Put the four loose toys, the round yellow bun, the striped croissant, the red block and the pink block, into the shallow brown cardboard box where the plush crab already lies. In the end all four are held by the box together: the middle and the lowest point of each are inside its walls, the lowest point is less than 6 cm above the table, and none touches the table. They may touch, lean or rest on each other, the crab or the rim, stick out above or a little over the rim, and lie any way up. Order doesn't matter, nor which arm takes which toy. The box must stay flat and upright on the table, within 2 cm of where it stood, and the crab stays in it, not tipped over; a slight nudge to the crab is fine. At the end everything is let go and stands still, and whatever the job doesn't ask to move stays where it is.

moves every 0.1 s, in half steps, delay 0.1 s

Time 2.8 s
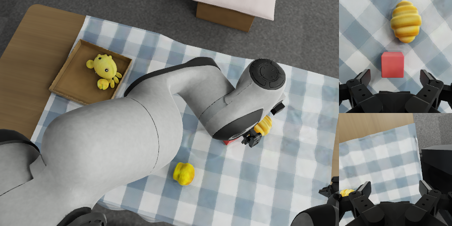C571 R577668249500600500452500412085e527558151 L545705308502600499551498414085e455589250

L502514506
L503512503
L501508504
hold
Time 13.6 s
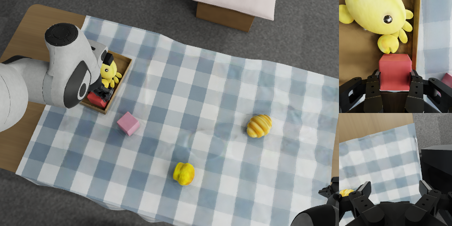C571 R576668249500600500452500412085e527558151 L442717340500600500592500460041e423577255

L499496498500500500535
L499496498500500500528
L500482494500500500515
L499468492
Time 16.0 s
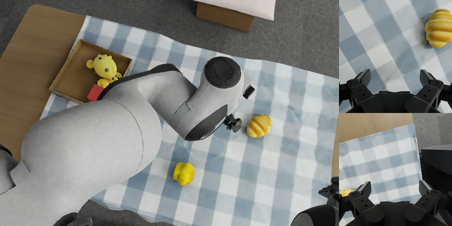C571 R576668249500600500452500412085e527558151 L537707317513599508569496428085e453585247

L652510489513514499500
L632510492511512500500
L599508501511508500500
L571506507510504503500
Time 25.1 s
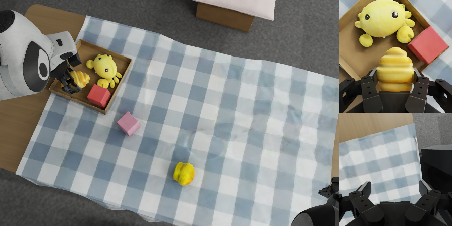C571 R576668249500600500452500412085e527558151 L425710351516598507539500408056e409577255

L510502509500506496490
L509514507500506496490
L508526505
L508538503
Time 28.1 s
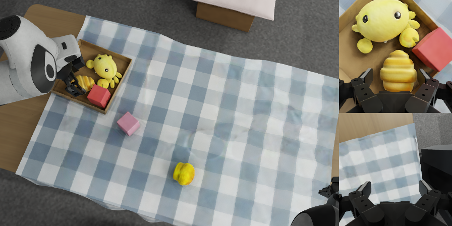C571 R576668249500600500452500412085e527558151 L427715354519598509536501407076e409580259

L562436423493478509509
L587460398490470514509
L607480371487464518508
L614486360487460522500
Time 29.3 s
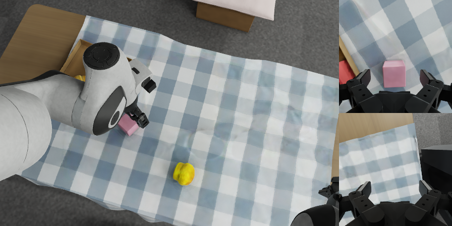C571 R576668249500600500452500412085e527558151 L470707321504600500570497429085e429569241

L466484479500494511500
L468484478502496510500
L471484479502496510500
L472484478502496510500
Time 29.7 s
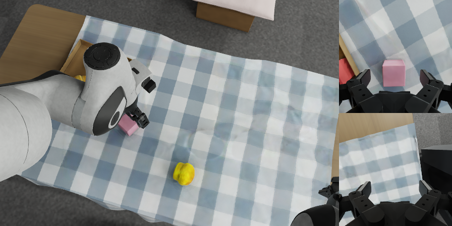C571 R576668249500600500452500412085e527558151 L470707320504600500571497430085e429568241

L477484479501498508500
L485486484
L492492490
hold
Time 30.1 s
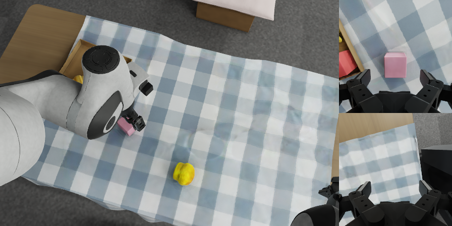C571 R576668249500600500452500412085e527558151 L467705318500600500572500430085e428567238

L501504502
L502508506
L502508506
L502508506
L502506506
L502506506
L502506506
L502506506
L502506506
L503506507
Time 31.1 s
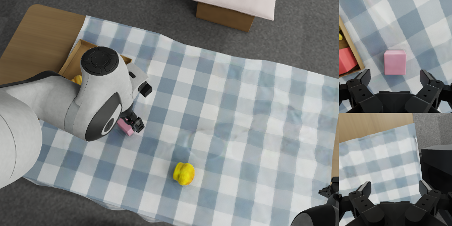C571 R576668249500600500452500412085e527558151 L466705317500600500572501431085e428566237

L505502507
L505500509
L503500507
L501500504
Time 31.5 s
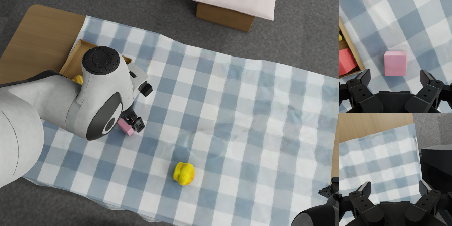C571 R576668249500600500452500412085e527558151 L466705318500600500572500431085e428567238

hold
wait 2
L501514502
L501528504
L502546506
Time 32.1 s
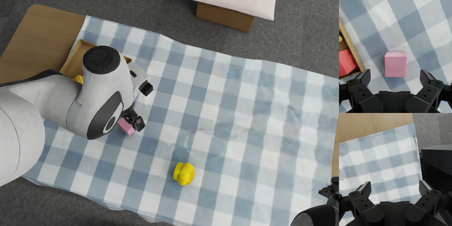C571 R576668249500600500452500412085e527558151 L467706318500600500572500431085e428567239

L503558507
L502560506
L501554504
L500538500
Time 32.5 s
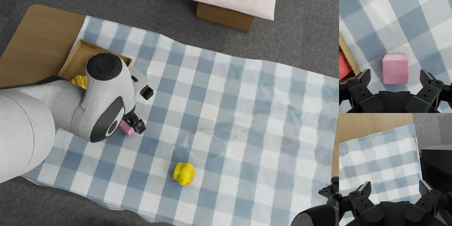C571 R576668249500600500452500412085e527558151 L467713318500600500572500430085e430570243

L499524498
L499510498
hold
hold
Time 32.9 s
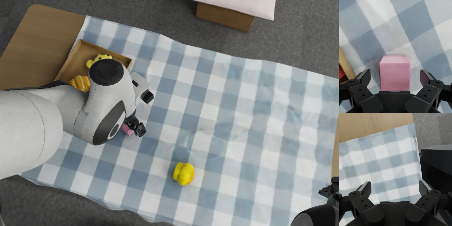C571 R576668249500600500452500412085e527558151 L466718318500600499572500430085e431572246

L500496500
L500496500
hold
L499496498500498500460
L499496498500498500460
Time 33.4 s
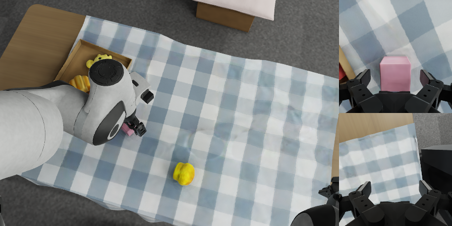C571 R576668249500600500452500412085e527558151 L466718318500600500572500430085e432572246

L499498498500498500460
L499498498500500500460
L499498498500500500460
L499498498500500500460
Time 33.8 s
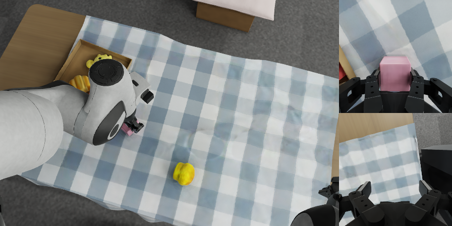C571 R576668249500600500452500412085e527558151 L466718318500600500572500431042e432572246

L499498498500500500460
L499498498500500500460
L499498498500500500460
L499498498
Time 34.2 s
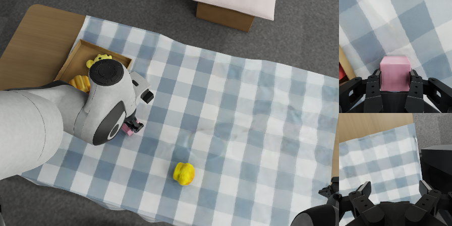C571 R576668249500600500452500412085e527558151 L466718318500600500572500431040e432572246

L499498498
L499498498
L499498498
L499498498
L499498498
L499498498
L499498498
L499498498
L499498496
L499498496
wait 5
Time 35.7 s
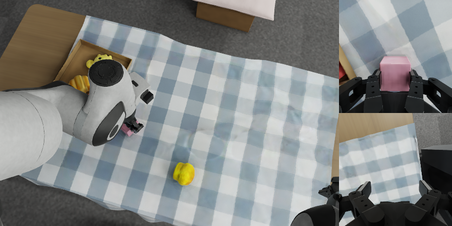C571 R576668249500600500452500412085e527558151 L466718318500600500572500431040e431572245

hold
L501486502
L501472502
L491434516500498500490
L481402529498494501490
L461386560497490499490
L446382589497486499490
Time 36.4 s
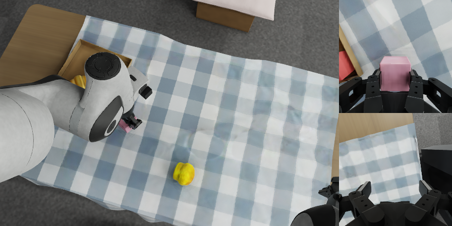C571 R576668249500600500452500412085e527558151 L465710320499600501573501431040e429569242

L428410620499482496490
L417442641497480497490
L414480655496480495490
L417506663493480494490
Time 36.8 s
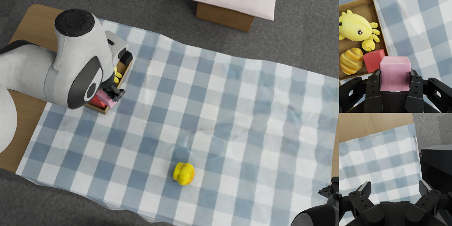C571 R576668249500600500452500412085e527558151 L453693335498600503580504440040e424567239

L424528670493480494490
L428538675493480492490
L433544673493482492490
L436544670493484492490
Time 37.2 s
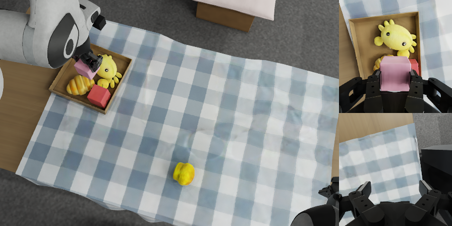C571 R576668249500600500452500412085e527558151 L437690356496600503587505451040e423573250

L448560650495488491490
L458576632495490491490
L477586601496494489490
L489590577496496489490
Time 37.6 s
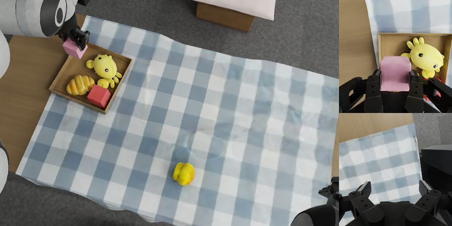C571 R576668249500600500452500412085e527558151 L426695375495600502591505459040e421586264

L501576553496500489490
L509558535496502489490
L514536525496502491490
L513522518496504491490
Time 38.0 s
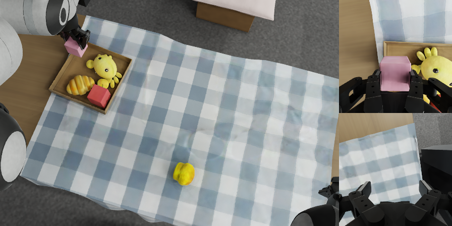C571 R576668249500600500452500412085e527558151 L424705381495600501592505461040e421595270

L512514515496502491490
L511514513496502489490
L511516513496502489490
L511518511496502491490
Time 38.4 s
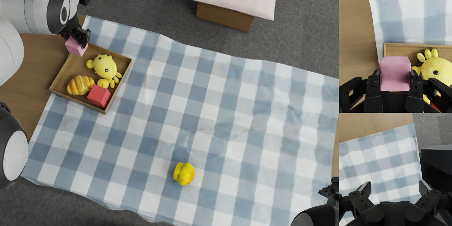C571 R576668249500600500452500412085e527558151 L424705382496600501592504462040e421596271

L507530512499504492490
L503536514500504494490
L502542510
L502544510
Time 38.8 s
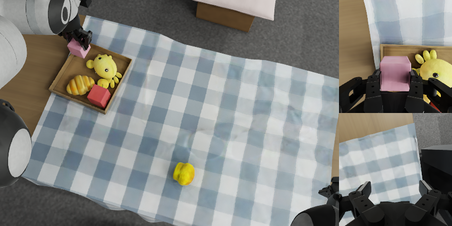C571 R576668249500600500452500412085e527558151 L425708382498600499592501461040e421599272

L504540511
L504534511
L505526513
L504518511
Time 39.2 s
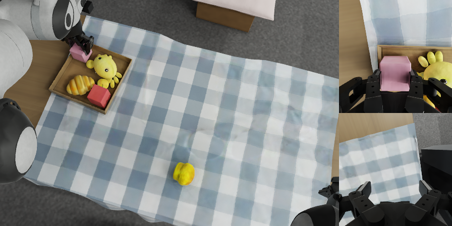C571 R576668249500600500452500412085e527558151 L425715382498600498592501460040e421603274

L504508511
L504502511
L504498511
L504498511
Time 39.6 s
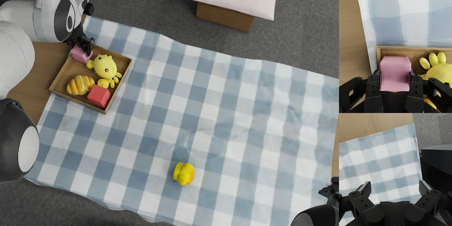C571 R576668249500600500452500412085e527558151 L425717382498600498592501460040e421604275

L504498511
L505500509
L505500507
L504500505
hold
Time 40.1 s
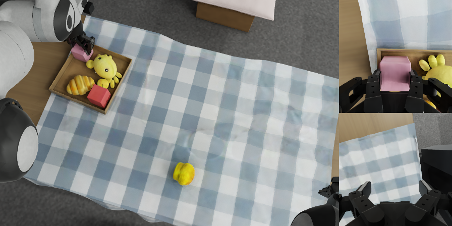C571 R576668249500600500452500412085e527558151 L425716383500600500592500460040e421604275

hold
hold
hold
L500500500500500500535
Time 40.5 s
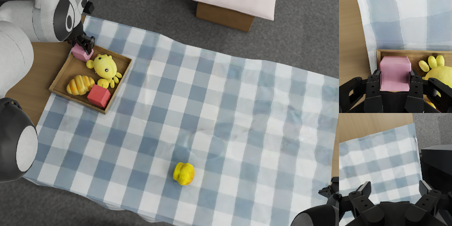C571 R576668249500600500452500412085e527558151 L426716383500600500592500460040e421604275

L500500500500500500535
L500498500500500500535
L500498500500500500528
L499484496500500500515
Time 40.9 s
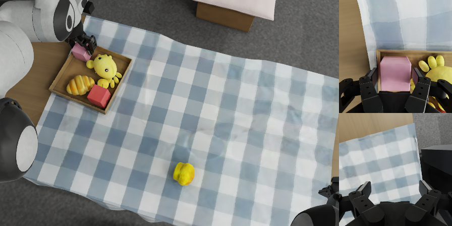C571 R576668249500600500452500412085e527558151 L426716383500600500592500460065e421604275

L499470492
L504442483
L511416472
L532412443498500501511
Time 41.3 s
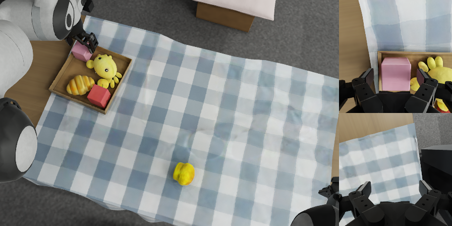C571 R576668249500600500452500412085e527558151 L426714384500600501592500460074e421602274

L551418410496500501511
L579444369494500502510
L598466341494498502500
L607482322495496504500
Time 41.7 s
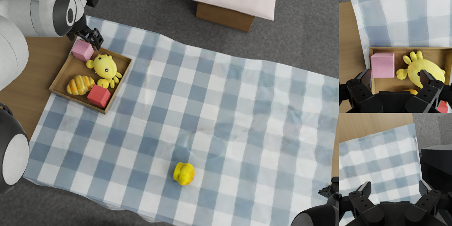C571 R576668249500600500452500412085e527558151 L434704378502600502591499458085e423593268

L608490311497496503500
L602488307498496505500
L597486306500496504500
L592482311500496506500
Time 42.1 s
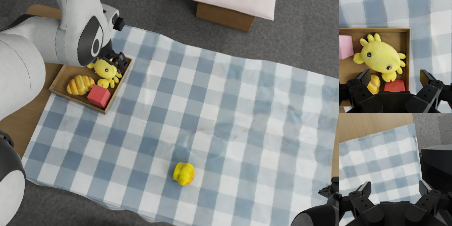C571 R576668249500600500452500412085e527558151 L454705357502600500591498458085e429582258

L589482312500496506500
L588482315500498506500
L585484318501498508500
L583486320503498507500
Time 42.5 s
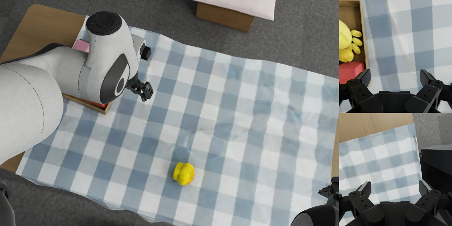C571 R576668249500600500452500412085e527558151 L472704333503600499591496458085e433573246

L582486323503498507500
L581488326505500507500
L580488328505500507500
L576488336505500507500
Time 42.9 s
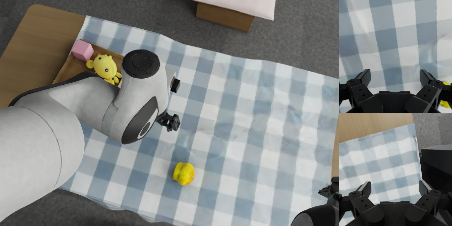C571 R576668249500600500452500412085e527558151 L490704310503600498591497458085e436568236

L574488341505500507500
L559490362505500507500
L545492382505500507500
L520500413507498506500
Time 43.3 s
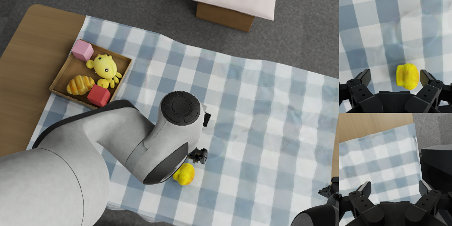C571 R576668249500600500452500412085e527558151 L507703288502600497590497457085e439566229

L504508438507498506500
L486506463507498506500
L474504478506498504500
L471502485506498504500
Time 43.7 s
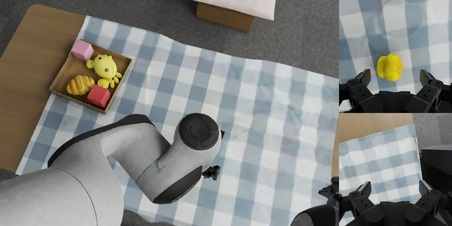C571 R576668249500600500452500412085e527558151 L512704280502600498590497457085e441566227

L472500487504498505500
L472500487505498507500
L472500487505498507500
L474498488504498505500
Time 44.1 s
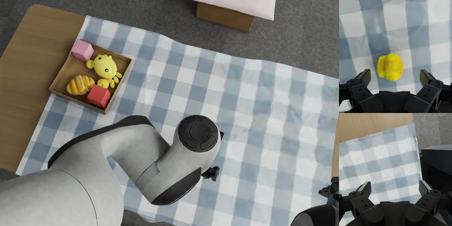C571 R576668249500600500452500412085e527558151 L511705280502600498591498458085e441566226

L481494490
L490492495
L495492498
L500494500
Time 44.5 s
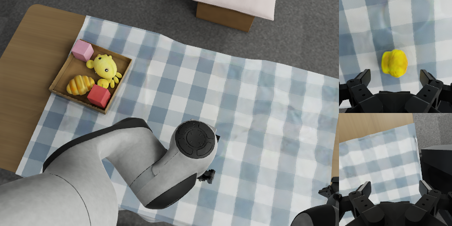C571 R576668249500600500452500412085e527558151 L509705278500600500591500458085e440565225

hold
L504502500
L504504500
L503506501
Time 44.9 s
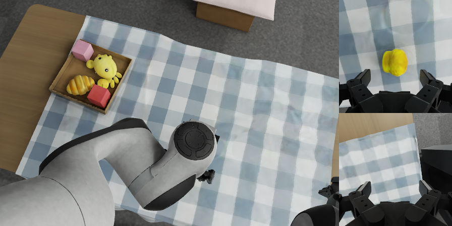C571 R576668249500600500452500412085e527558151 L508704278500600500591500458085e439564224

L503506501
L501506502
L503506501
L503506501
L503504501
L503504501
L503504501
L503504501
L503504501
L503502503
L503500503
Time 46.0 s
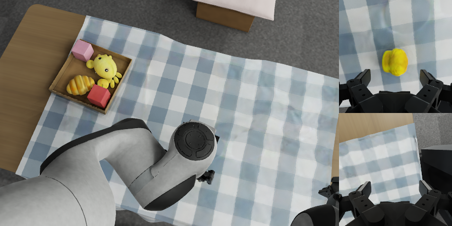C571 R576668249500600500452500412085e527558151 L508704278500600500591500458085e439564225

L504500505
L506498504
L503500503
hold
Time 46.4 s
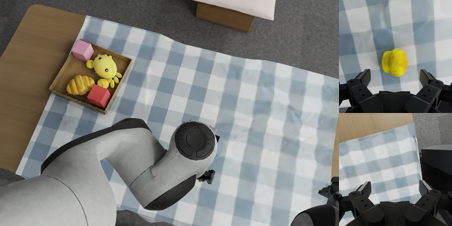C571 R576668249500600500452500412085e527558151 L509704278500600500591500458085e440565225

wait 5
L503516503
L506534504
L507556506500498500500
L507572508
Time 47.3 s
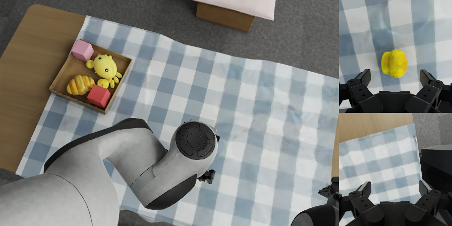C571 R576668249500600500452500412085e527558151 L509706278500600500591500458085e441566226

L507574506
L504568505
L503548501
L500530500
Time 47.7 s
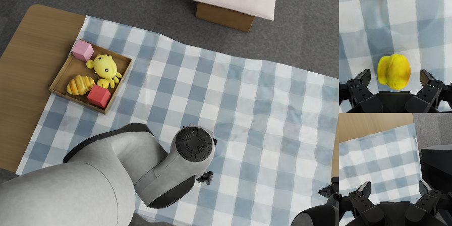C571 R576668249500600500452500412085e527558151 L509717279500600499591500459085e446570231

L500512500
hold
L501494502
L503494501
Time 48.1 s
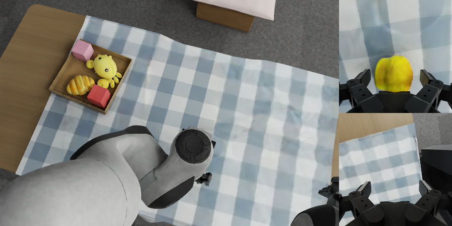C571 R576668249500600500452500412085e527558151 L509720278499600499591500459085e448572233

L501494502
L500494500
L499496498502498499460
L499496498502500499460
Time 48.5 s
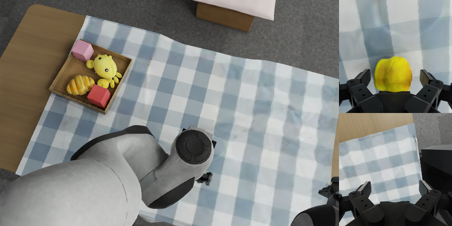C571 R576668249500600500452500412085e527558151 L509720279500600500591500459084e448572233

L497496499500500500460
L497496497500500500460
L495496498500500500460
L495496498500500500460
